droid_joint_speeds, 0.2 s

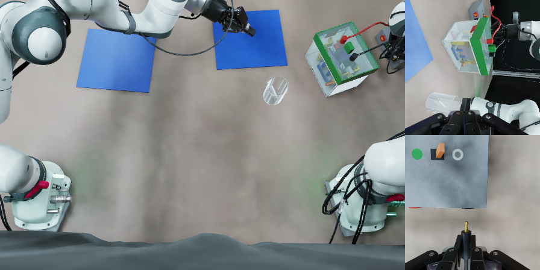R joints -2 8 -15 -142 4 149 48, 454 -672 92, 0 2 -100, -94 -34 0, 14. L joints -20 53 -35 -80 -58 134 25, 468 -158 201, -33 -87 -36, -12 -34 93, 0. Camera -172 1 1146, 29 0 -96, 1 -100 1

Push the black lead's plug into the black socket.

[-0.01, 0.13, 0.04, -0.01, 0.08, 0.13, -0.05, 1.00, 0.00, 0.00, 0.00, 0.00, 0.00, 0.00, 0.00, 1.00]
